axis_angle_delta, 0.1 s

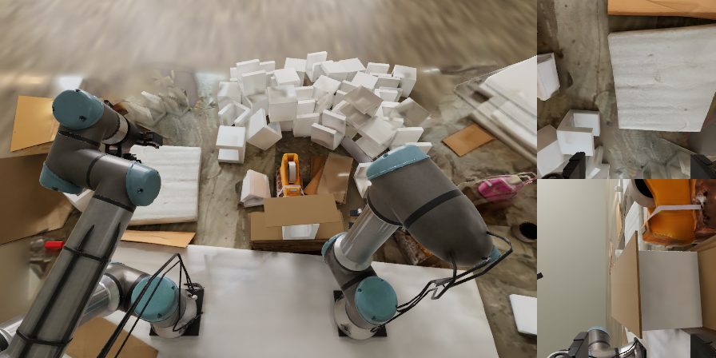R 276 -283 221, 10 97 -20, -2 -20 -98, 87. L 373 368 482, 48 2 -87, -2 100 1, 88. Camera -192 13 1129, 57 -2 -82, 0 -100 2

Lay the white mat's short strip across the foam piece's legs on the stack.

right position: -0.1 -1.0 0.2; rotation: -0.41 -0.21 -0.89 0.1; gripper: 8.7
left position: 0.0 0.0 0.0; rotation: 0.04 0.74 0.68 0.1
